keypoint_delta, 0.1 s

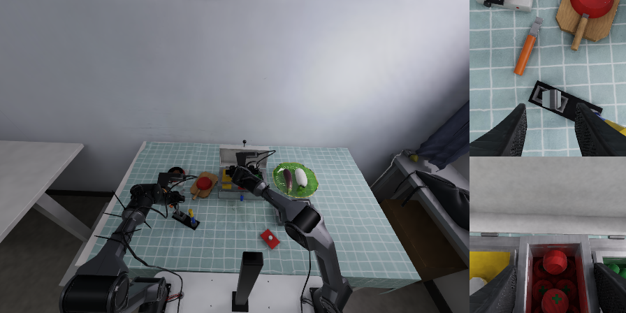R 52 691 585, 7 69 72, 100 -8 -3, 60. L -244 682 417, 3 89 45, 100 0 -6, 38. Camera 865, 2 71 70, 100 -2 0

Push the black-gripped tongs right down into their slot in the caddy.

R498514501508501499495501498 L500500500505500500496500500
